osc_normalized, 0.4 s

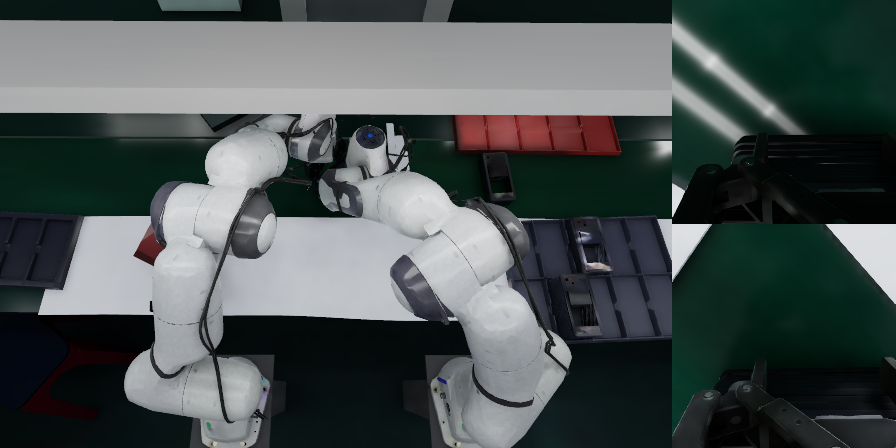R 549 -14 34, 6 6 -100, -69 72 0, 85. L 625 67 34, -8 -6 -100, 69 -73 -1, 86. Camera 2 39 1184, 36 0 -93, 1 -100 0

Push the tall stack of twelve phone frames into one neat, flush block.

[0.029, -0.027, -0.054, 0.013, -0.016, 0.000, -0.92, 0.011, 0.030, -0.058, -0.012, 0.019, 0.011, -0.93]
